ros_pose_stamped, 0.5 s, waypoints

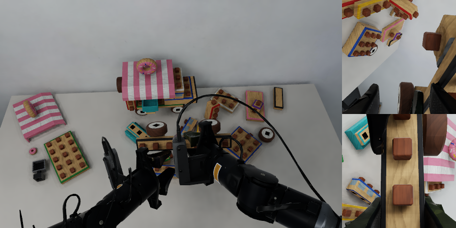R 284 -42 250, 72 39 -57, 60 6 80, 31. L 247 12 221, 67 -61 -42, 62 16 77, 42. Camera 14 15 800, 54 -3 -84, -5 -100 0
right_pose: {position: {x: 0.2837, y: -0.0423, z: 0.2500}, orientation: {x: 0.539, y: 0.705, z: 0.423, w: 0.186}}
right_gripper: {position: 0.0312}
left_pose: {position: {x: 0.2466, y: 0.0124, z: 0.2214}, orientation: {x: 0.646, y: 0.542, z: 0.072, w: 0.533}}
left_gripper: {position: 0.0421}

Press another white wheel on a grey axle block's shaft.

right_pose: {position: {x: 0.2793, y: -0.0449, z: 0.2261}, orientation: {x: 0.517, y: 0.735, z: 0.390, w: 0.202}}
right_gripper: {position: 0.0000}
left_pose: {position: {x: 0.2520, y: 0.0146, z: 0.2353}, orientation: {x: 0.636, y: 0.537, z: 0.085, w: 0.548}}
left_gripper: {position: 0.0422}
